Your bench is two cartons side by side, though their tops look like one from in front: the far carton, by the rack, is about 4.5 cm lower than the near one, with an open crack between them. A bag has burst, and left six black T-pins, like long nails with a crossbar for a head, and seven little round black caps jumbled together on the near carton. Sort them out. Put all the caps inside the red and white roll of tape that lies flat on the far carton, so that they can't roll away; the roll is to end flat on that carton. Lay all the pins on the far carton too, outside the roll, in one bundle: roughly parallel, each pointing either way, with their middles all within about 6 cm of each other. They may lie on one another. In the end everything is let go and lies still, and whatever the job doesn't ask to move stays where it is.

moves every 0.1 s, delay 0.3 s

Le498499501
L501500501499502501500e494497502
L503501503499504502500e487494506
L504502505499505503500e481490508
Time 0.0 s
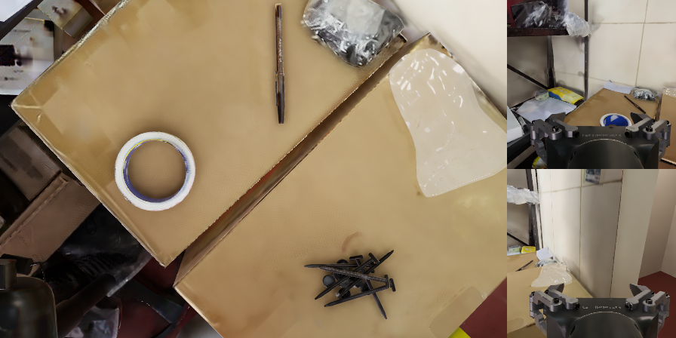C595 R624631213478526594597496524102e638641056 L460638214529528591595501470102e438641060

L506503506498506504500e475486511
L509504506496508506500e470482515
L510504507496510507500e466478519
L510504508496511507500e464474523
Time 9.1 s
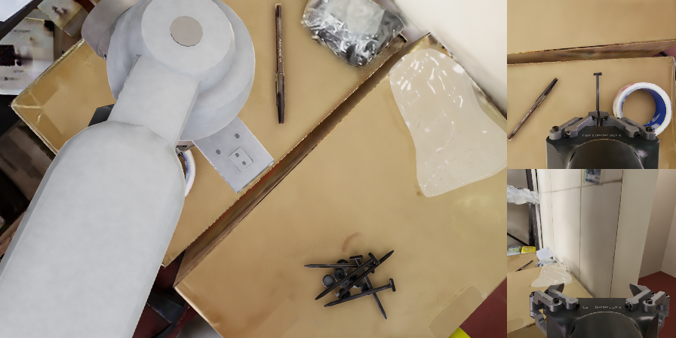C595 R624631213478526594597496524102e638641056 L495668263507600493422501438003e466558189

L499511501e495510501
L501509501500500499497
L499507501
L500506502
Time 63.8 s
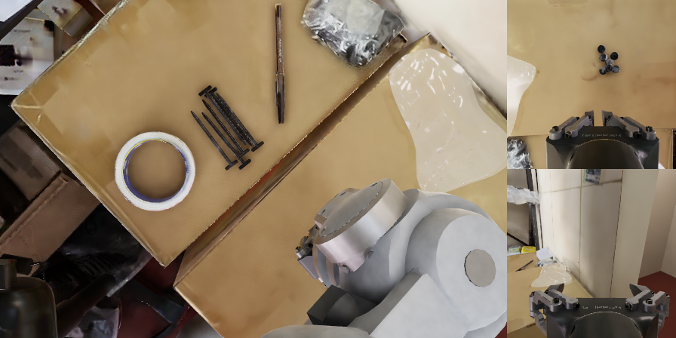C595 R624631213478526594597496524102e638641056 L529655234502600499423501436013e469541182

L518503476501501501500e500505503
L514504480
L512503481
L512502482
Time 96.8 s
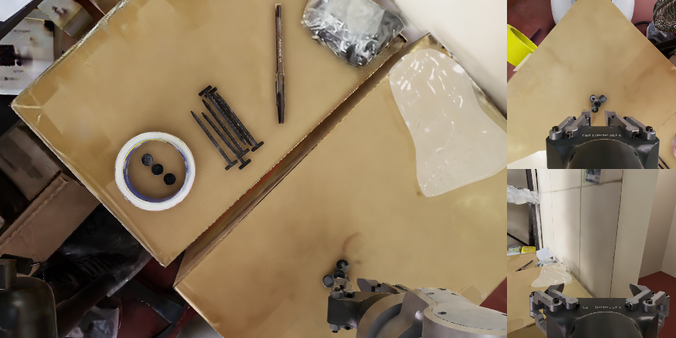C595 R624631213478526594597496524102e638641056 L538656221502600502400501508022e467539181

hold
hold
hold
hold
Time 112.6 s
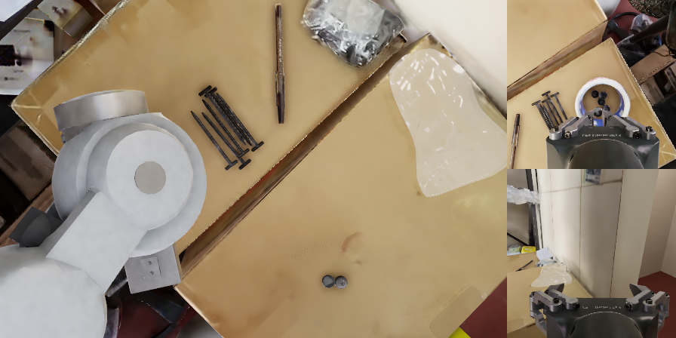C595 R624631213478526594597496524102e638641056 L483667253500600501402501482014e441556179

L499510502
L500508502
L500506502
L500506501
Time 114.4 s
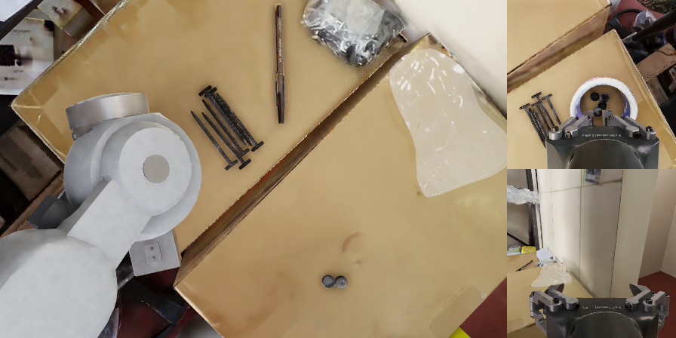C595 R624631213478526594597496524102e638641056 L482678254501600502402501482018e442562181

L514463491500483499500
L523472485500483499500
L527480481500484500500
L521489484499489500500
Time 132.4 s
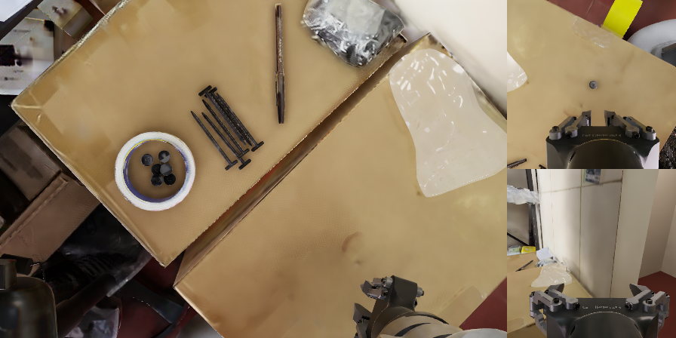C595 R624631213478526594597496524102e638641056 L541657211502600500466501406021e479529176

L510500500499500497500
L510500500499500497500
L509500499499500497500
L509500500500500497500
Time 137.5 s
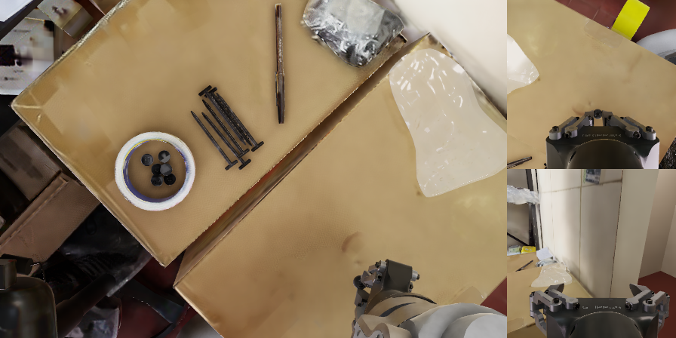C595 R624631213478526594597496524102e638641056 L538655215507600499469501405014e475530176

L474501514500499501490
L466502517500498501490
L478500512
L478502512500498501490
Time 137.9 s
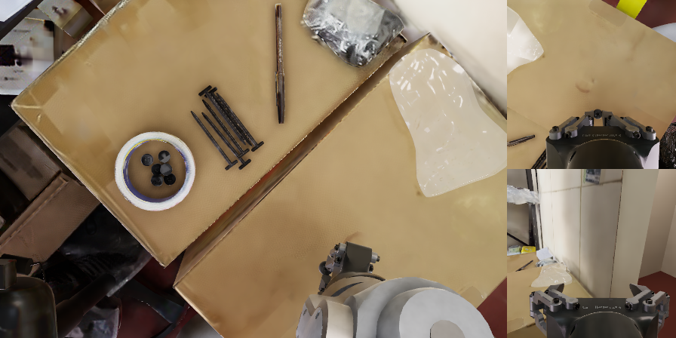C595 R624631213478526594597496524102e638641056 L526654221505600500471501404014e469529174

L474503514500498501490
L467505517500497501490
L477503512
L479503512500498500490
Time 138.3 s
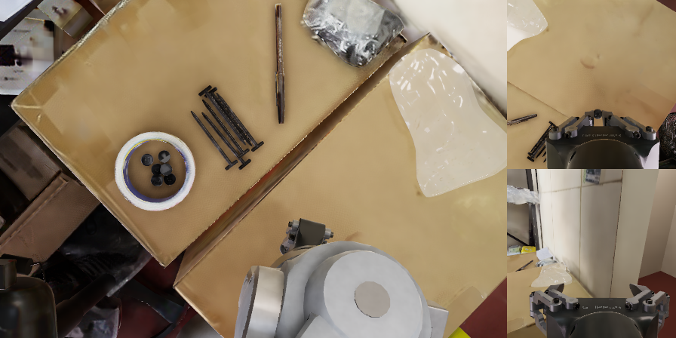C595 R624631213478526594597496524102e638641056 L517655226504600500473501404013e465530174

L473504514
L466506517501497501490
L477504512
L479503512
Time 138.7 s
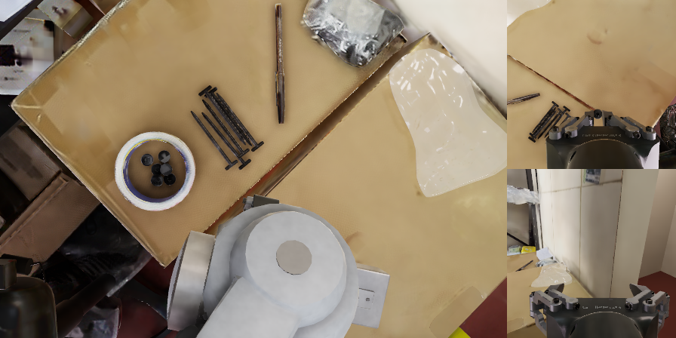C595 R624631213478526594597496524102e638641056 L507657231503600500475501403013e462532174

L473504515500499501490
L466505518500497501490
L478503513
L478507512500498501490
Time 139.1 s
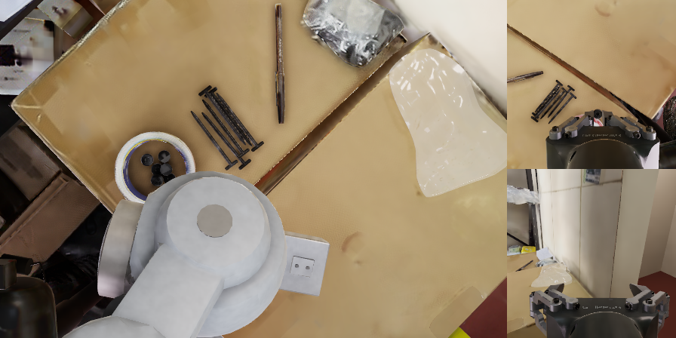C595 R624631213478526594597496524102e638641056 L496659236501600501477501403013e458534175

L476513513500498501490
L472516514500497501490
L480511511
L492513507
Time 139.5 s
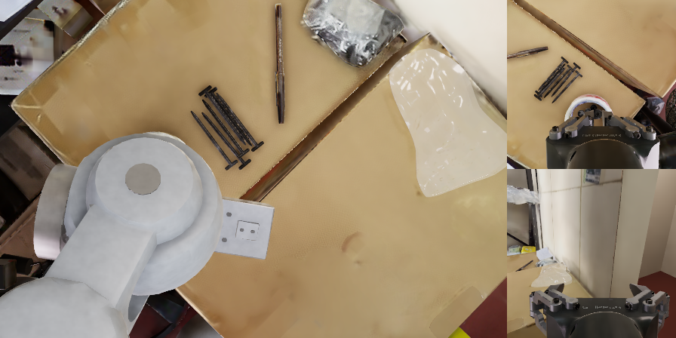C595 R624631213478526594597496524102e638641056 L485662241500600501480501402013e456537176

L497516504
L498518500
L499513501
L499510502
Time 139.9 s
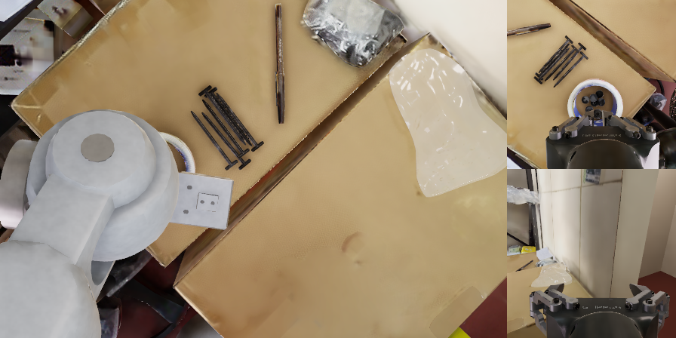C595 R624631213478526594597496524102e638641056 L479668245499600501482501402013e455541178

L499508502
L499507502
L500506502
L500506502
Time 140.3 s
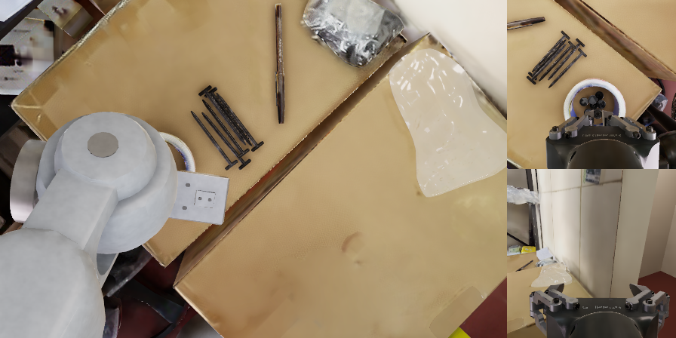C595 R624631213478526594597496524102e638641056 L478675245499600501482500402013e455545180

L500506501
L500504501
hold
hold
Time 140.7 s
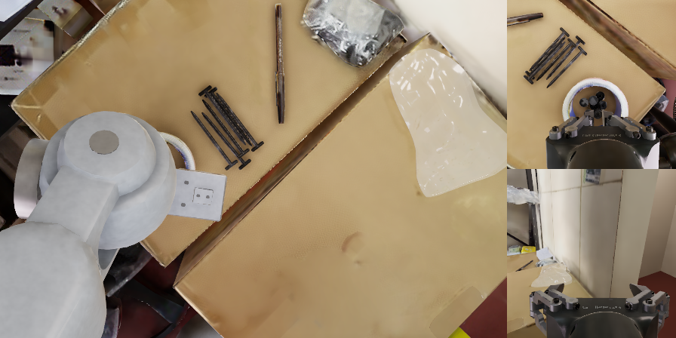C595 R624631213478526594597496524102e638641056 L478678245499600501482501402013e455546181

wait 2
L500499501501500500514
L501499501501500500509
L501487499500500500507
L500474500
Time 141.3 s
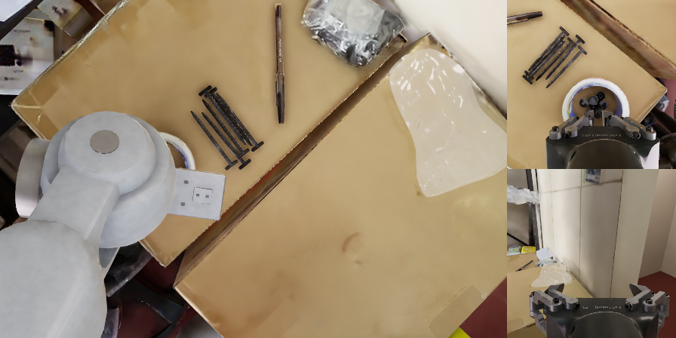C595 R624631213478526594597496524102e638641056 L478678245499600501482501402014e455547181

L500457502
L500448501
L501442501
L501441501
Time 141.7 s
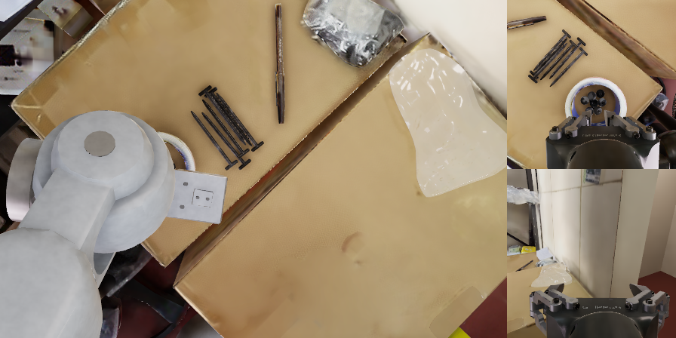C595 R624631213478526594597496524102e638641056 L478669245499600501482501402021e454542178

L501464501
L502487502
L502501498
L501501498
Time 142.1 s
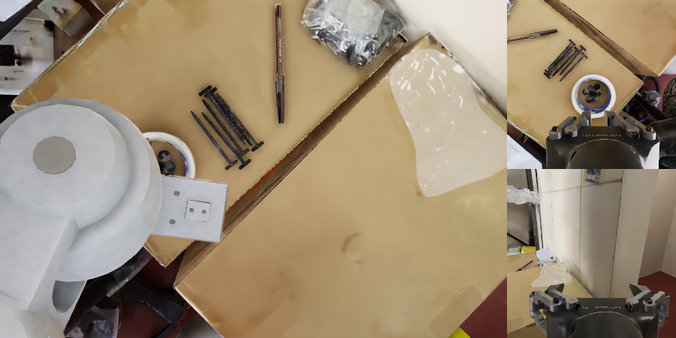C595 R624631213478526594597496524102e638641056 L478648246499600502482502402021e454534173

hold
hold
hold
hold
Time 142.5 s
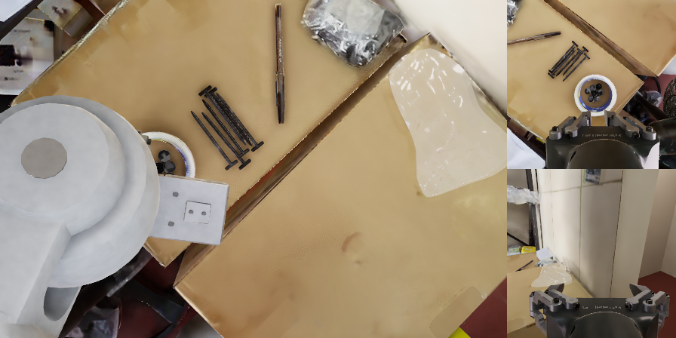C595 R624631213478526594597496524102e638641056 L478648245499600502482501402021e454533172

hold
hold
hold
hold
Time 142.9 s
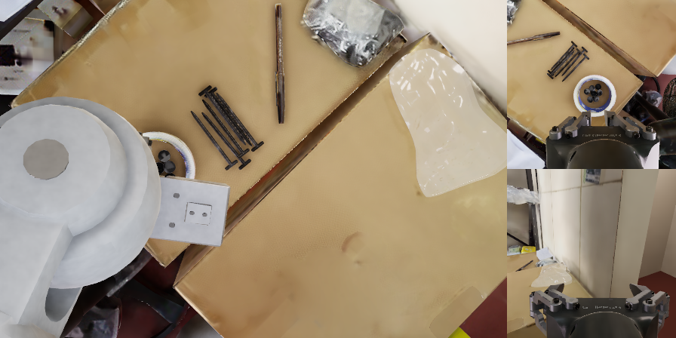C595 R624631213478526594597496524102e638641056 L478649245499600501482501402021e454533172

hold
hold
hold
hold
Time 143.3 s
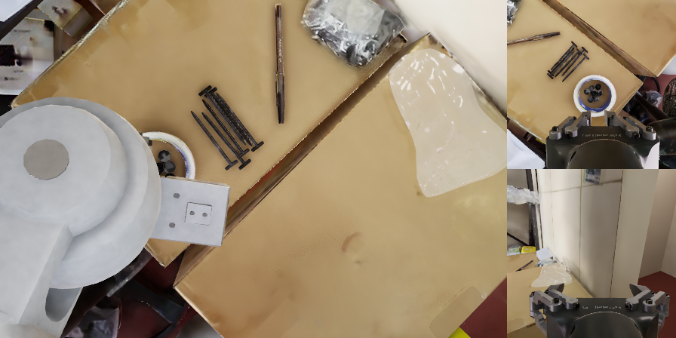C595 R624631213478526594597496524102e638641056 L478649245499600501482501402021e454533172

hold
hold
hold
hold
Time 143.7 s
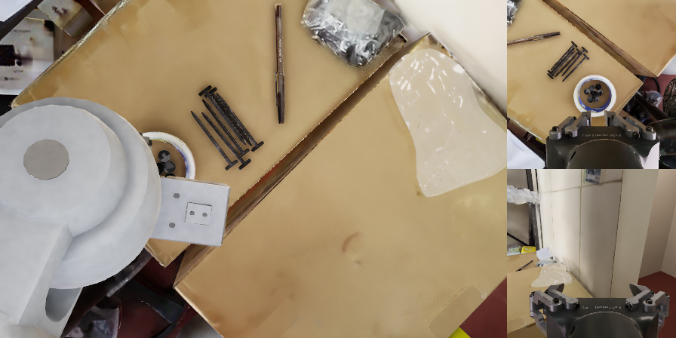C595 R624631213478526594597496524102e638641056 L478649245499600501482501402021e454532172

done
